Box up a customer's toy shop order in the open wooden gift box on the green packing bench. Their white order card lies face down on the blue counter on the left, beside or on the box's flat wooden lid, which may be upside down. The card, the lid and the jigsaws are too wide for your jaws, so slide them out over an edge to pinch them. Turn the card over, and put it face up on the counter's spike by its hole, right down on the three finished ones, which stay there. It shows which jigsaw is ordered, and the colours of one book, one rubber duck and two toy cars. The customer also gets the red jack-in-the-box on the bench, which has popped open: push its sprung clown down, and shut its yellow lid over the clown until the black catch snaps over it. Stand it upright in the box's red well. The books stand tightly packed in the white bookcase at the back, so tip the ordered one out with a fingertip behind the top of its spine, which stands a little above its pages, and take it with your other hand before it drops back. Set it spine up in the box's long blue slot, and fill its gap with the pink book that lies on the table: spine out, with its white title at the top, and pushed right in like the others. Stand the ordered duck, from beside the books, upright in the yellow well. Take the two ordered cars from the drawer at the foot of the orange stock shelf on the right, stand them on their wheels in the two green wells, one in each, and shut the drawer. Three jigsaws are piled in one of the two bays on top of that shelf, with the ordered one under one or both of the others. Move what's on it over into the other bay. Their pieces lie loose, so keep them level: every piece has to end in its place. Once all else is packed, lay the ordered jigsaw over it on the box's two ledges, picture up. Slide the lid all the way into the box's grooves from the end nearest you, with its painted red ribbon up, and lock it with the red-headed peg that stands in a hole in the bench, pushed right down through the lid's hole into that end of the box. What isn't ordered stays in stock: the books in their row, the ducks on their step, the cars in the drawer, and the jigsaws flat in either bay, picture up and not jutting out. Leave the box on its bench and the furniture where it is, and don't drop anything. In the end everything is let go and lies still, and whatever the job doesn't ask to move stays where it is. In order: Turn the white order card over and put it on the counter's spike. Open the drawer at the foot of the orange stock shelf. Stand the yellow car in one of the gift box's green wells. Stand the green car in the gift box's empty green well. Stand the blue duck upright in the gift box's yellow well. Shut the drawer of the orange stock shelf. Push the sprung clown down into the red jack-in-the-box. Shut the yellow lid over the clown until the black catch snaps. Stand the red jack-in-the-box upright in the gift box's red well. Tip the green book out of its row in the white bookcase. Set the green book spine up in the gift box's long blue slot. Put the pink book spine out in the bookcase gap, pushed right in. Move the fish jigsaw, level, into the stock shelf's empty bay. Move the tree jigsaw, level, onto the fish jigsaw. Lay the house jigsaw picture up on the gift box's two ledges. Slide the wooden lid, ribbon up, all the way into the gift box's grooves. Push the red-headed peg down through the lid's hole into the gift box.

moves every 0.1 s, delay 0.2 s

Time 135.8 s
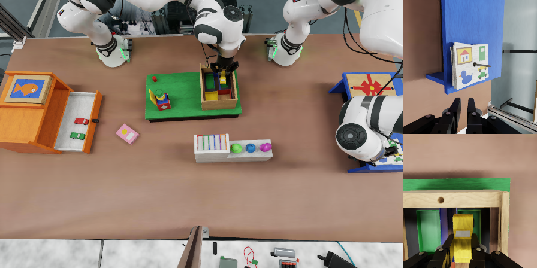C571 R525721404498600500600502507026e413620433 L665689293574567499567426501014e630615409

R510507498
R510507499
R508507499
R507505499
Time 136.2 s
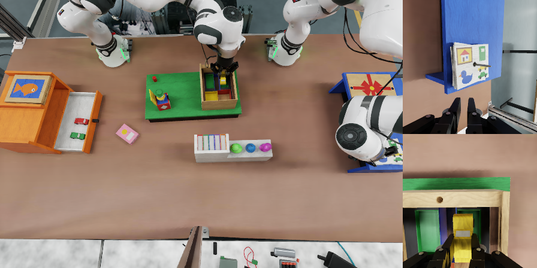C571 R525722404499600500600501507026e413621433 L665689293574567499567426501014e630615409

R505502500
R504499500
R503497499
R503497500
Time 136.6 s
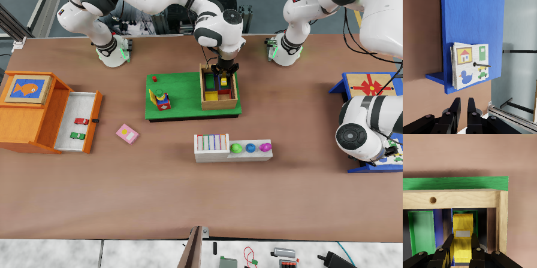C571 R526724404500600500600500506026e414622432 L665689293574567499567426501014e630615409

R502498500
hold
hold
R499501502
